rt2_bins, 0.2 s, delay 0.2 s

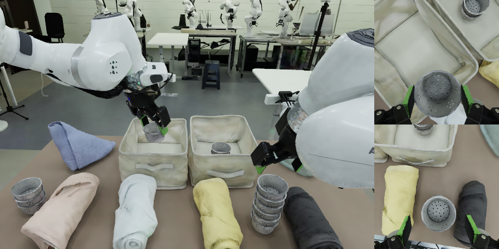R 344 -228 205, 41 7 -91, 17 -99 0, 87. L 525 89 201, 26 -23 -94, -59 -80 4, 74. Camera -103 -22 562, 88 2 -48, 3 -100 2

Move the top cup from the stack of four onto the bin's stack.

0 128 128 128 128 128 128 0 138 106 129 128 128 128 153
